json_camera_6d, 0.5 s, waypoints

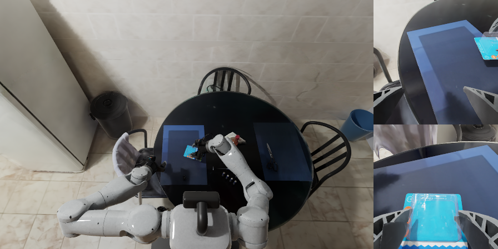R 36 169 1383, -67 21 71, 32 -78 53, 59. L -172 216 1296, 27 -23 93, 93 30 -20, 74. Camera 1331, 0 -56 -83
{"right": {"position": [0.036, 0.169, 1.383], "rotation": [-0.671, -0.583, -0.458, 0.316, -0.784, 0.534], "gripper": 0.059}, "left": {"position": [-0.172, 0.216, 1.296], "rotation": [0.234, -0.926, -0.298, 0.933, 0.300, -0.199], "gripper": 0.074}}

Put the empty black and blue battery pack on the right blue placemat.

{"right": {"position": [0.211, 0.238, 1.319], "rotation": [-0.562, -0.754, -0.341, 0.607, -0.656, 0.450], "gripper": 0.052}, "left": {"position": [-0.172, 0.216, 1.296], "rotation": [0.234, -0.926, -0.298, 0.933, 0.300, -0.199], "gripper": 0.075}}
